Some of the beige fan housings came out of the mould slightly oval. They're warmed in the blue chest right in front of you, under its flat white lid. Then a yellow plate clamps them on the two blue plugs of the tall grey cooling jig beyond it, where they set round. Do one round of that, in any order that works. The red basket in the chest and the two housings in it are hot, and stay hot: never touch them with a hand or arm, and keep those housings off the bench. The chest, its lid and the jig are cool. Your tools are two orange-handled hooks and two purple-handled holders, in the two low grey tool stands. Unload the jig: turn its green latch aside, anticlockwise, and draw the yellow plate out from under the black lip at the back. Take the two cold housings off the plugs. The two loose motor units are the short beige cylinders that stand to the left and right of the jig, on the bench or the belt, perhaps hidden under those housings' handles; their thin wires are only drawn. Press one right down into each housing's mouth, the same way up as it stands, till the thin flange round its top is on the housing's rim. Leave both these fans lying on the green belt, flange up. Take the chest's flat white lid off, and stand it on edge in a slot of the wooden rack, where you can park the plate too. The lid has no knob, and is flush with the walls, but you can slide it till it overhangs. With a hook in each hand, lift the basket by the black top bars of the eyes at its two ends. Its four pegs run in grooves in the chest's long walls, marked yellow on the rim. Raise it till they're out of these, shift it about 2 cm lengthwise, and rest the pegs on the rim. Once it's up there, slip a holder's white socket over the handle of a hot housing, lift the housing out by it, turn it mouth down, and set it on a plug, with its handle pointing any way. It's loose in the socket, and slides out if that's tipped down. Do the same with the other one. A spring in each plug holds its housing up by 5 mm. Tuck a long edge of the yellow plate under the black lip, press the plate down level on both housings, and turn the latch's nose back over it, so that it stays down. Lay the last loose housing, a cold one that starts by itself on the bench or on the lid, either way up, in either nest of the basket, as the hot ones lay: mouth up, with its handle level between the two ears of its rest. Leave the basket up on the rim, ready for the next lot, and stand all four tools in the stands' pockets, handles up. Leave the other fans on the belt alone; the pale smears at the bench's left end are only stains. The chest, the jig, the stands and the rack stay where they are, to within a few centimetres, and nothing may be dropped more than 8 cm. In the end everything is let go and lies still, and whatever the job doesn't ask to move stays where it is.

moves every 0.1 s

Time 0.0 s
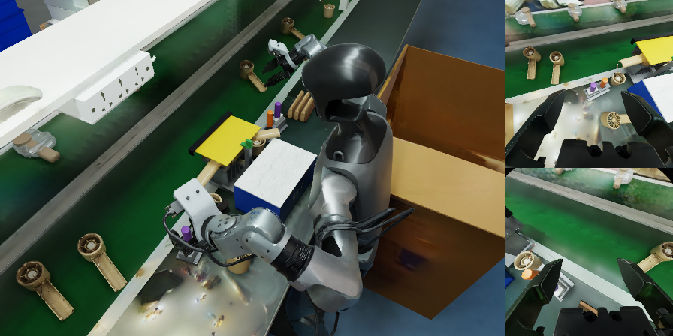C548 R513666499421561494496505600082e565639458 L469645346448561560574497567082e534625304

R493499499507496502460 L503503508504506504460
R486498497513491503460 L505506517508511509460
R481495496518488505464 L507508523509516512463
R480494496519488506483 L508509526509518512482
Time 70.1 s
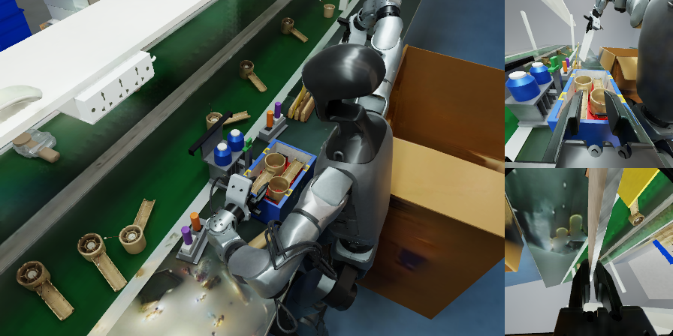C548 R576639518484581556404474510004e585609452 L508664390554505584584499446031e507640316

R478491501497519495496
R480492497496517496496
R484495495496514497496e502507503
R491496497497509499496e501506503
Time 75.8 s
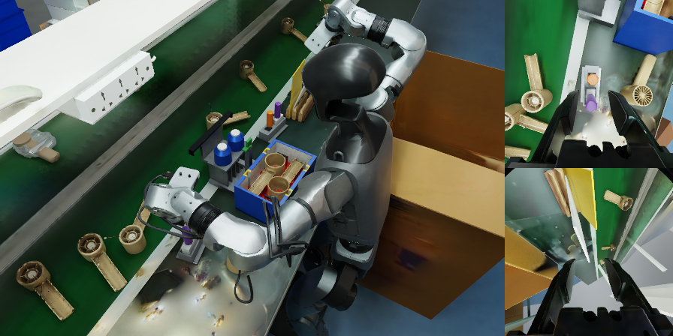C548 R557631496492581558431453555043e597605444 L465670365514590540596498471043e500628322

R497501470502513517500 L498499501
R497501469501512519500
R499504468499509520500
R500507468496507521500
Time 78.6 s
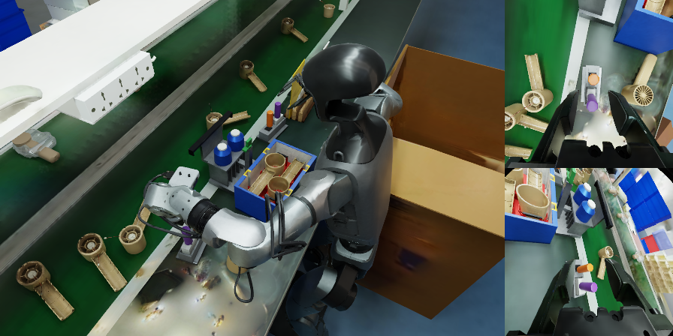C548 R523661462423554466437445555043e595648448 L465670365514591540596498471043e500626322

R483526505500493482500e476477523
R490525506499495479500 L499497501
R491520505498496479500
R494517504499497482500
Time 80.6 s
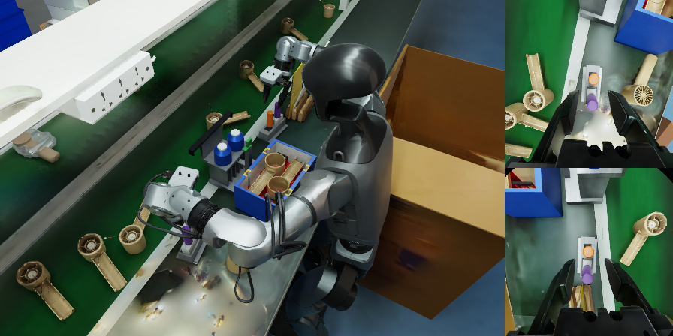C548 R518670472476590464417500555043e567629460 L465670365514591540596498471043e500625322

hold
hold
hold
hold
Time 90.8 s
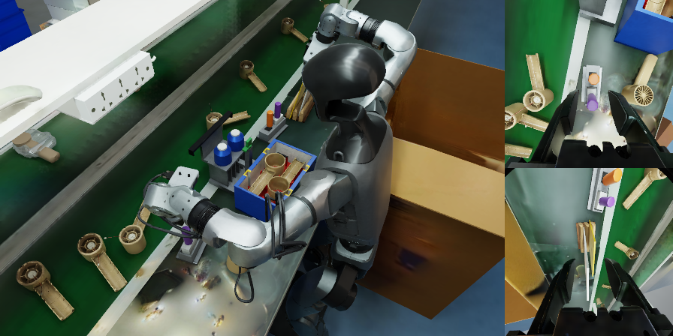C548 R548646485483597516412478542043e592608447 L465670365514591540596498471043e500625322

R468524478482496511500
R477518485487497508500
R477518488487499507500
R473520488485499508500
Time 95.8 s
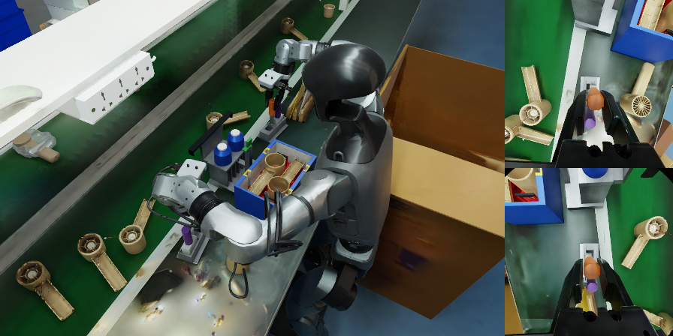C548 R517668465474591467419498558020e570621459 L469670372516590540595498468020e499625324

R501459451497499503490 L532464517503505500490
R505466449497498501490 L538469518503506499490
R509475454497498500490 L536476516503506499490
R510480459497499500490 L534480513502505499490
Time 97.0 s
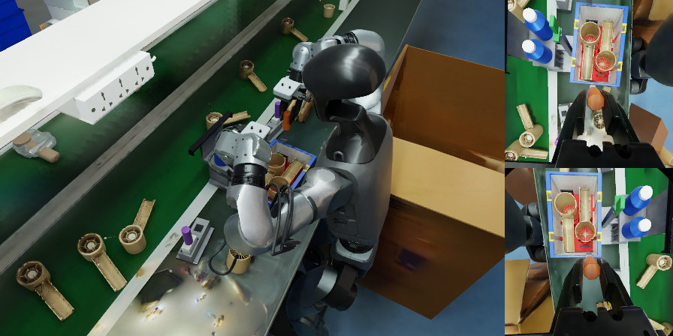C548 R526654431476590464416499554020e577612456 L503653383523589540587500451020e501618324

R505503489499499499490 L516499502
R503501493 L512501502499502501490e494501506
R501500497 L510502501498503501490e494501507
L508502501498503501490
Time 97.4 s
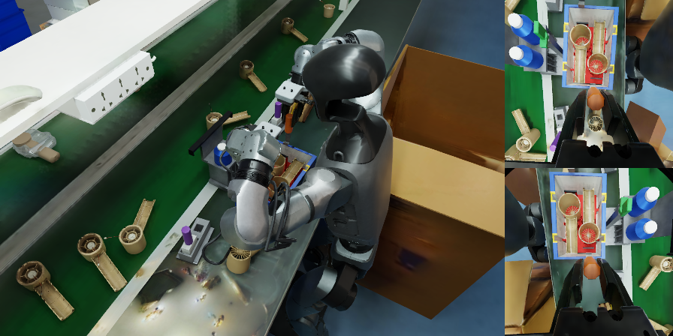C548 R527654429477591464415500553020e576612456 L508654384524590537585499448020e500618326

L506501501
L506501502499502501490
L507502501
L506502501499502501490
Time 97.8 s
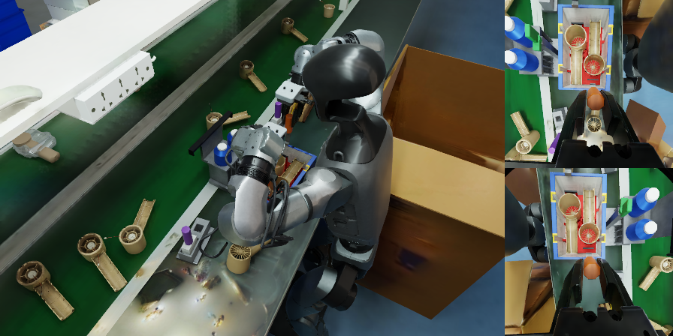C548 R527654429477590464415500553020e576612456 L511655384524590535584499446020e499618327

L504501501
hold
hold
L498499501
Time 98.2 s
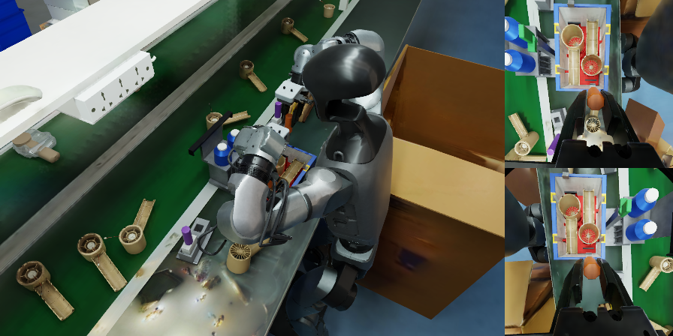C548 R527654429477590464415500553020e576612456 L512655384525591534583498445020e498618328

L498499501
L499499501
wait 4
R499503498499499500490 L499503501501499500490
R498506497498499501490 L499506501502498500490
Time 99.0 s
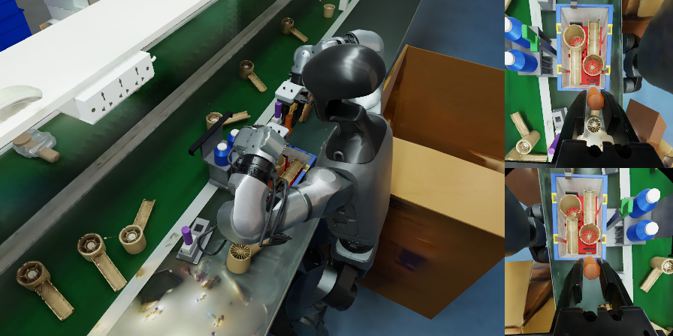C548 R527655428478590463415501553020e576613456 L511655384524590536584499446020e498618328

R498516498 L500517501
R499525500 L501525500
R501529500 L502530500
R500529500 L501529500
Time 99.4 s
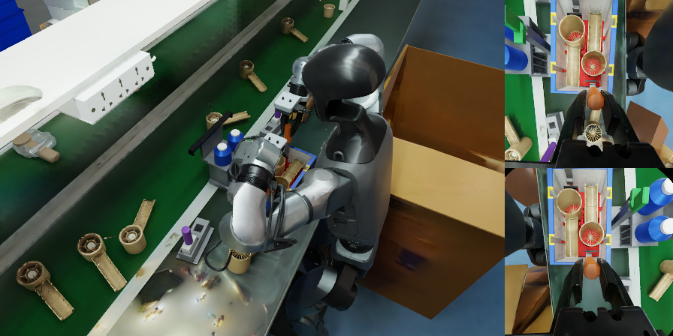C548 R527663428478589460415503553020e576615457 L512664384525590536585498447020e498621326

R496518496 L503518506
R492508490 L506507511
R495495492 L507495507
R500487497 L503488500
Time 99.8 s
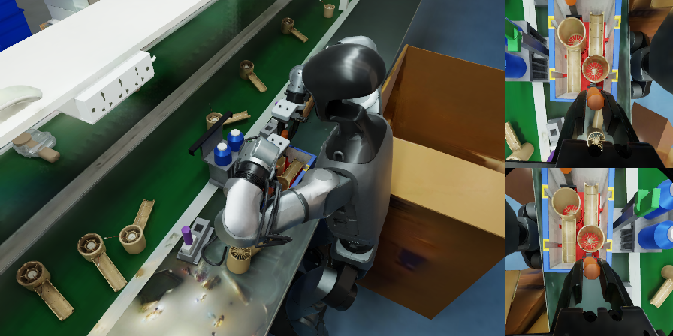C548 R524665425477589461414501552020e573616458 L513665387523590537584501446020e496621329

R501476501 L501479498
R501470502 L502472498
R500466502 L502467499
R501465502 L502466498
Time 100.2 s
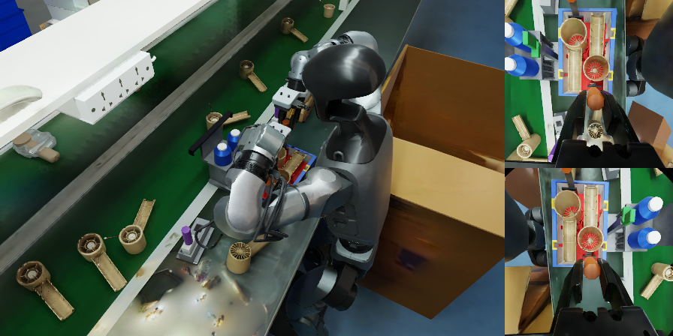C548 R525655425477589461414500551020e572613457 L513655387522590537584501446020e497617331

R501467502 L502467498
R500468502 L501469498
R499480503 L499480499e505489500
R499491503 L499491500e504494497
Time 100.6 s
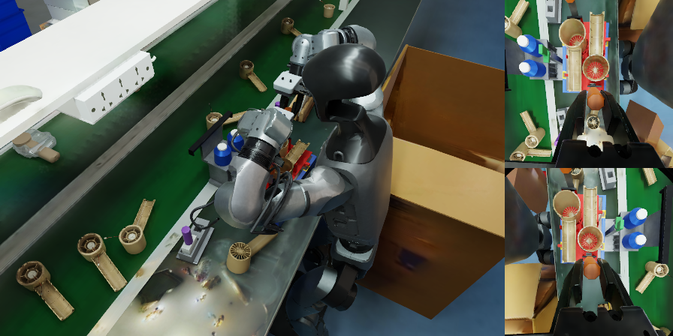C548 R525646425478589460414502551020e571610456 L513646386523590537584500446020e497612332

R499498503
R498498503
R497498503
R497498503
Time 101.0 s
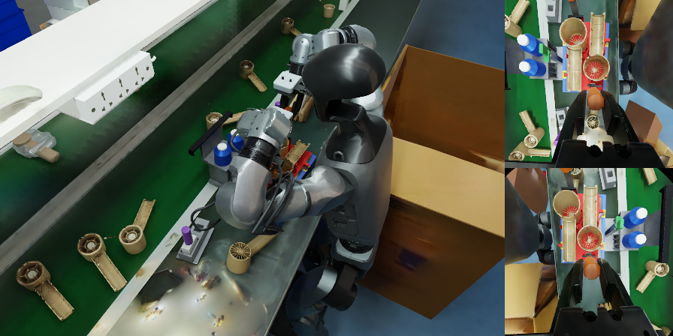C548 R525645425478589461415502552020e571610456 L513646386524590536584500446020e498612332

R498499502
hold
hold
hold
R497500497 L497500497
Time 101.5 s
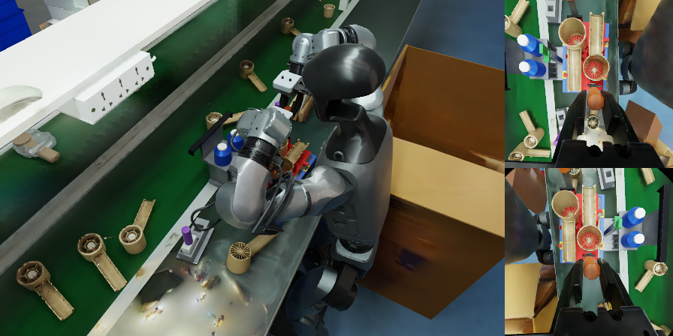C548 R525645425477589461415501552020e571610456 L513646387524590536584499446020e498612332

R495500494 L494500494
R495500491 L492501492500501500490
R495500491 L492501492
R495500491499501499490 L492501492
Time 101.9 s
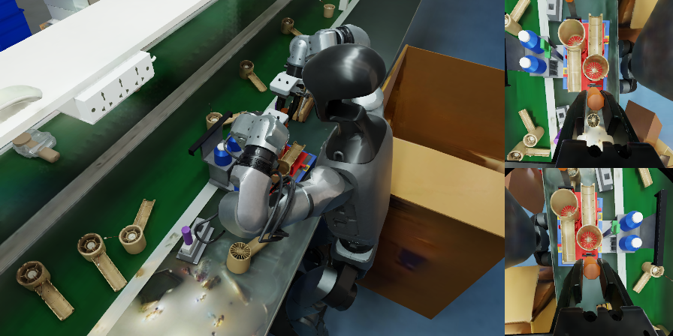C548 R522645423476590463415500552020e567610456 L511645384525590537584499446020e499614328

R495500491 L492501492
R497500494 L495501495
R500500497 L498501498
R501506498 L500508499
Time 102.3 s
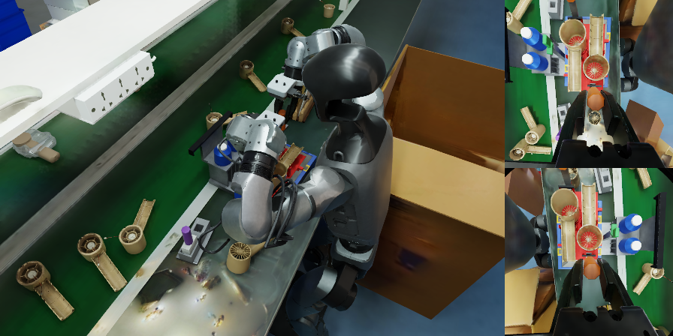C548 R521645422476590463415500553020e565610456 L509646383524590537584499446020e501615326

R501513498 L500515499
R501518498 L501519499
R501518498 L502519500
R507511504e515500501 L500512491
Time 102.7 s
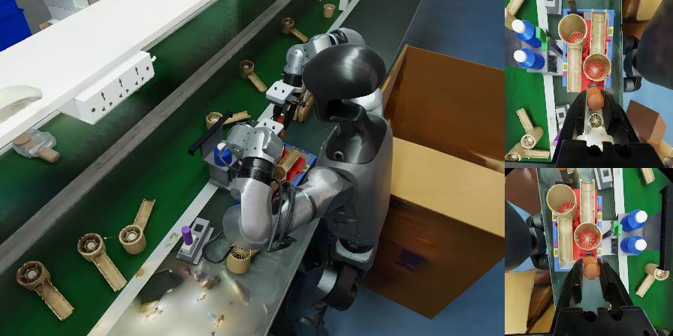C548 R521651422476590463416499554020e566612456 L509651382524590537584499446020e502616324

R513505511501498500490e525498499 L497506482499500500490
R514496514 L495496481
R511490513 L494490485499501501490
R502494522499499499490 L486496488499496502490
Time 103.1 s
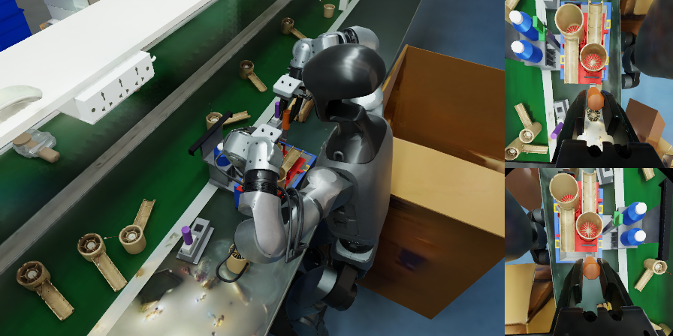C548 R525648428476590463415499553020e573611456 L507649377523590538585500447020e506618319

R495501532498501499490 L476504488500490502490
R493506529 L479509490500491501490
R491511528500501500490 L475512494500494500490
R491516530 L470516497499496499490
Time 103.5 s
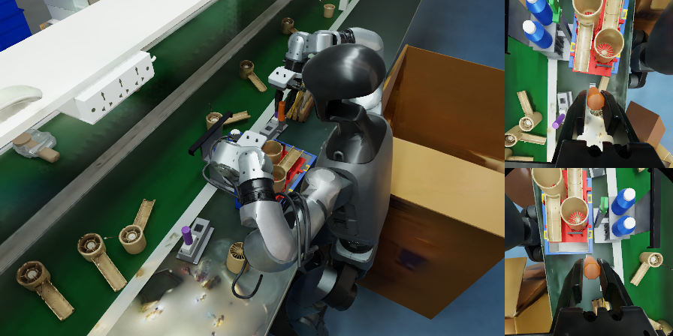C548 R522651438475589462417500555020e576612456 L498652374519590540590501456020e509619316

R490520534500502500490 L463519498499495499490
R490521534 L462520498499495499490
R490523532 L462521497499496500490
R491524531 L462521497500496500490
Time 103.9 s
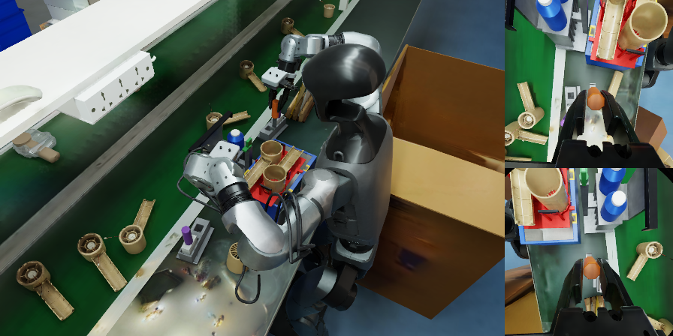C548 R518659450474589463418500557020e574616457 L485659373519590540592498461020e506620318

R494515520 L476514498
R496513519500500501490 L478512497500498501490
R497514518 L479513497500498501490
R497516519500500500490 L477515497
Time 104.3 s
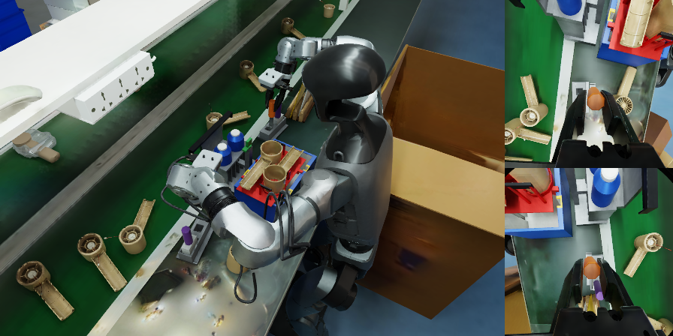C548 R517664458473589464418499558020e572618458 L476665372518590541593498464020e503622320

R497513516 L480512498500498501490
R498509512 L485508498
R499507509 L489506498
R500506508 L491506499500499500490
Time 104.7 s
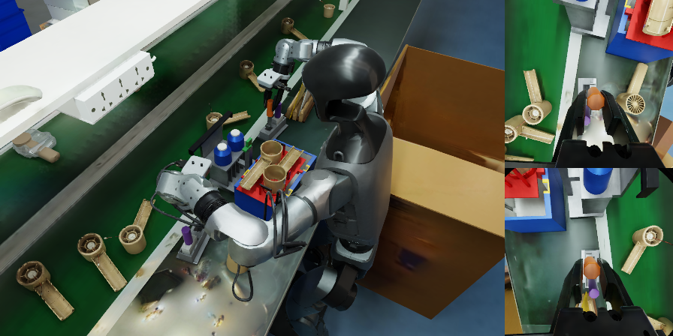C548 R516668463473589464418498558020e570621459 L471668372516590541594499466020e501624322

R500506506 L493505500
R500505505 L494504499
R499504504499499499490 L494504499501499501490
R499504505 L494504500
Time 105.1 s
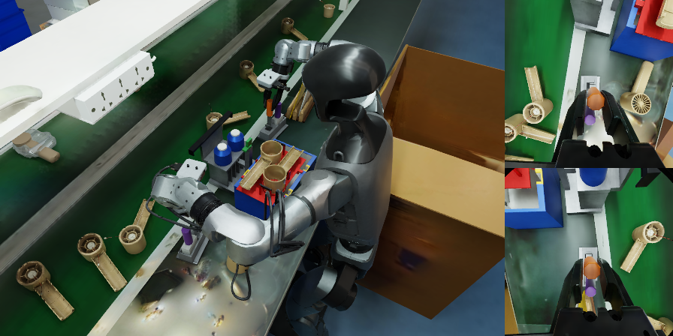C548 R515670466474590464418499558020e568622459 L468670371515590541594499467020e500625323

R500504505 L495504501
R500502502 L497502501
hold
R500501497
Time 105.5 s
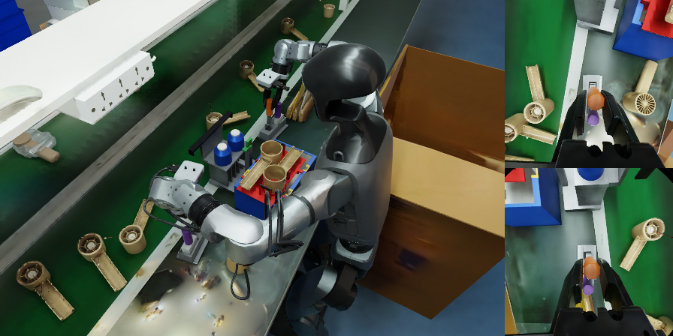C548 R515670467474590465418499558020e567623459 L467671371515590542595499468020e499625324

R500501497
R500501497
R500500498
hold
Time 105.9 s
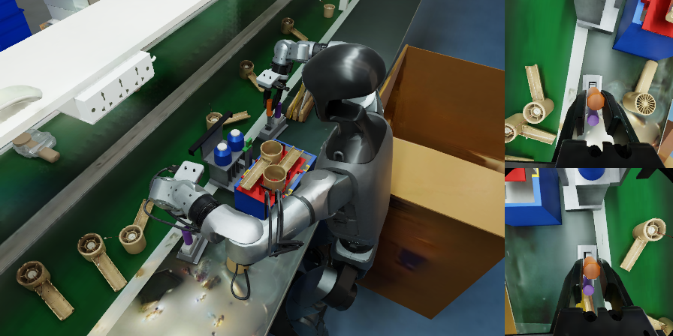C548 R516670467474590464418499557020e567623459 L467671371515590542595499468020e499625324

hold
hold
hold
hold
R501503499499499499490 L500503499499500500490
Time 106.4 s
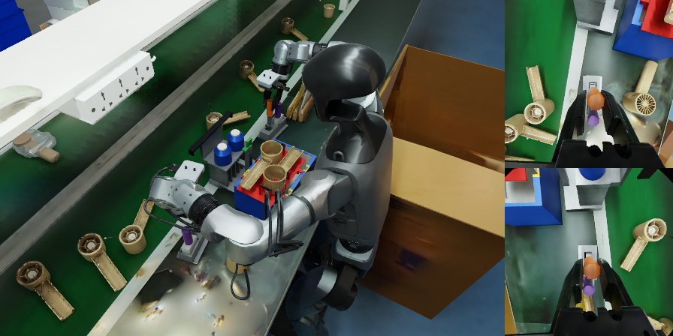C548 R516671467475590464418500557020e567623459 L467671371515590542594500467020e499625324

R502506500 L500506499
R501508501 L500510499
R500509501 L500512500
R499513501 L501515500
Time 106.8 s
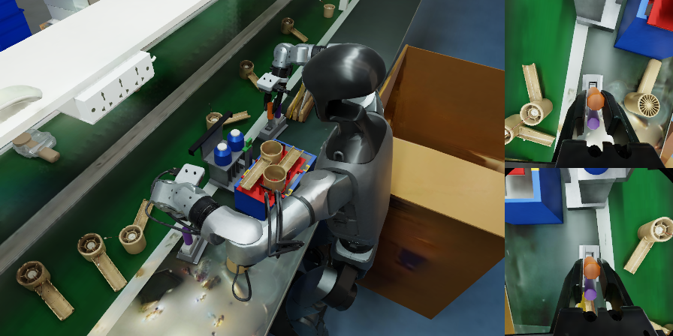C548 R516674467476590463417501556020e567624459 L467674371514590541595500468020e499626324

R500516501 L501516501
R500519501 L501520501
R500520501 L500522501
R500513502 L500515500
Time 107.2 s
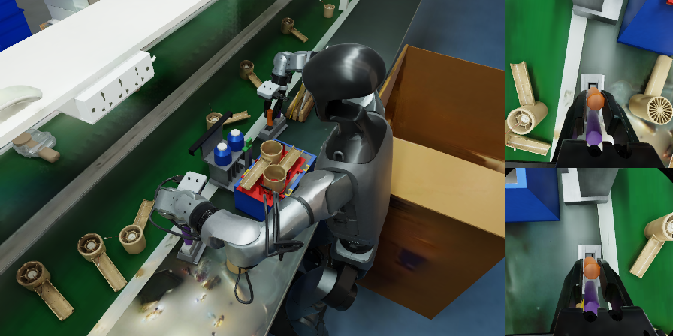C548 R516680467476589462417501556020e566627459 L467681371515590541594500467020e499628324

R500505502 L500506500
R500501502501500500520 L500501501500500500521
R500501502501500500520 L501501500500500499521
R500500502501500500516 L501501500500500499516
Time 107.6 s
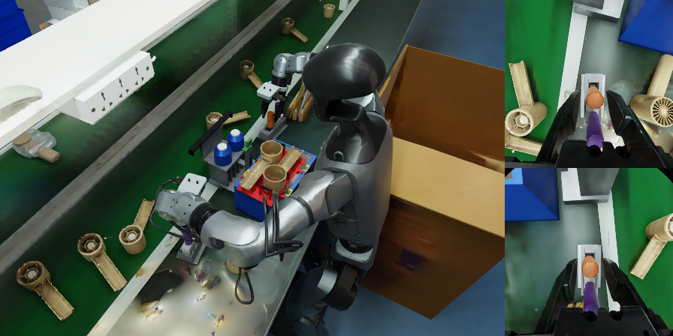C548 R516681467475589462417501556038e566628459 L467682371514590541594500467039e498629324

hold
hold
hold
hold
R503488505 L498488495
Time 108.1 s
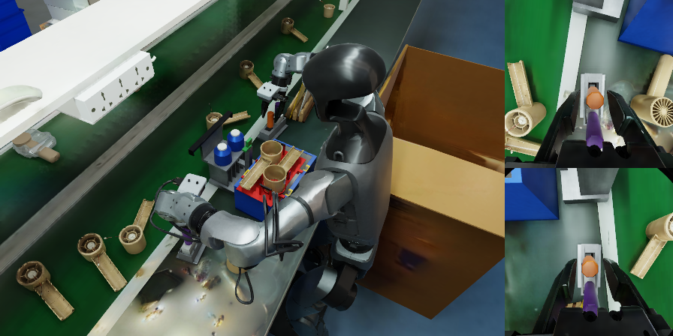C548 R516681467476589463417501556039e566627459 L467681371515590541594499467039e498628324

R506477509 L496475489
R505474510503497501500 L495474488497504503500
R502478508506494502500 L495479491494508505500
R499484506510490503500 L496487494492513509500
